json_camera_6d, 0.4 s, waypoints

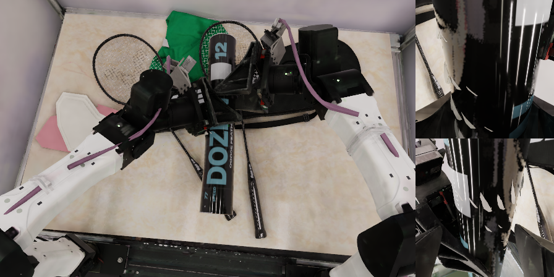R 47 -94 582, -89 -8 45, 42 23 88, 86. L 45 -44 595, 86 -21 46, 43 -20 -88, 62. Camera 776, -1 -26 -97
{"right": {"position": [0.047, -0.094, 0.582], "rotation": [0.174, -0.969, 0.176, 0.419, 0.234, 0.877], "gripper": 0.086}, "left": {"position": [0.045, -0.044, 0.595], "rotation": [-0.278, -0.957, 0.088, 0.426, -0.205, -0.881], "gripper": 0.062}}

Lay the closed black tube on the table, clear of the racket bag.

{"right": {"position": [0.027, -0.085, 0.600], "rotation": [0.177, -0.958, 0.226, 0.429, 0.281, 0.858], "gripper": 0.087}, "left": {"position": [0.045, -0.043, 0.595], "rotation": [-0.277, -0.957, 0.088, 0.426, -0.205, -0.881], "gripper": 0.020}}
